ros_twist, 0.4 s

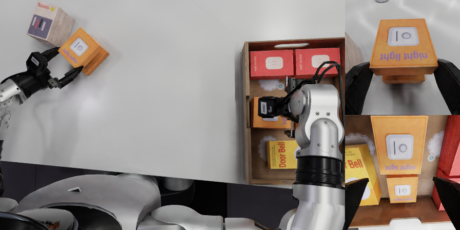R 200 -356 94, 1 -1 -100, 100 -4 1, 77. L 330 140 66, 62 -61 -49, -70 -72 1, 63. Camera 147 -198 740, 7 13 -99, 1 -99 -13

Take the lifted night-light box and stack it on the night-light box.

right_twist: {linear: {x: -0.001, y: -0.002, z: -0.021}, angular: {x: 0.00, y: 0.04, z: 0.00}}
right_gripper: {position: 0.078}
left_twist: {linear: {x: 0.001, y: 0.000, z: -0.014}, angular: {x: 0.00, y: 0.00, z: 0.00}}
left_gripper: {position: 0.050}
